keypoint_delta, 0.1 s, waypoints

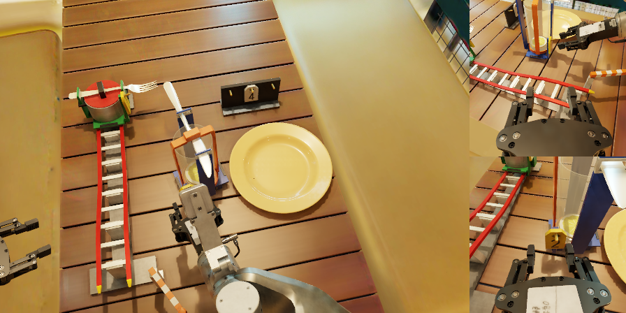R -84 698 292, -38 42 82, 91 0 42, 39. L -306 598 196, 76 37 54, 58 0 -82, 43. Camera 809, 0 87 50, 100 0 0

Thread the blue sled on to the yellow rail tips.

R488485487494486500484486501 L500499500503502496498502504
